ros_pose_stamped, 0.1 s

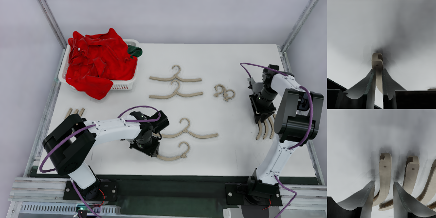R 317 -379 16, -2 0 -100, 17 -99 0, 25. L 150 75 16, 0 0 -100, 91 -41 0, 11. Camera -156 15 947, 48 2 -87, 3 -100 -1
right_pose: {position: {x: 0.3172, y: -0.3793, z: 0.0157}, orientation: {x: 0.996, y: 0.086, z: -0.008, w: 0.001}}
right_gripper: {position: 0.0245}
left_pose: {position: {x: 0.1498, y: 0.0745, z: 0.0158}, orientation: {x: 0.841, y: 0.541, z: 0.000, w: 0.000}}
left_gripper: {position: 0.0110}

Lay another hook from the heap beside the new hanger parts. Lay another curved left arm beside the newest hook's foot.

right_pose: {position: {x: 0.3175, y: -0.3794, z: 0.0155}, orientation: {x: 0.996, y: 0.086, z: -0.007, w: 0.002}}
right_gripper: {position: 0.0209}
left_pose: {position: {x: 0.1498, y: 0.0747, z: 0.0154}, orientation: {x: 0.841, y: 0.541, z: 0.000, w: 0.001}}
left_gripper: {position: 0.0000}
